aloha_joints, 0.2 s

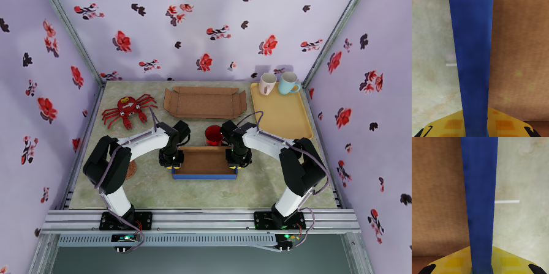R joints 35 97 62 -58 -3 35, 220 -140 42, -8 1 -100, 0 -100 -1, 8. L joints -36 100 63 -57 4 -36, 221 128 37, -9 -1 -100, 0 -100 2, 8. Camera -174 2 949, 51 -1 -86, -1 -100 1
[-0.633, 1.737, 1.108, -1.001, 0.062, -0.629, 0.09, 0.604, 1.699, 1.077, -1.006, -0.052, 0.607, 0.09]

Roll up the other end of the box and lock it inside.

[-0.633, 1.737, 1.108, -1.002, 0.063, -0.629, 0.37, 0.603, 1.704, 1.054, -0.950, -0.031, 0.604, 0.00]
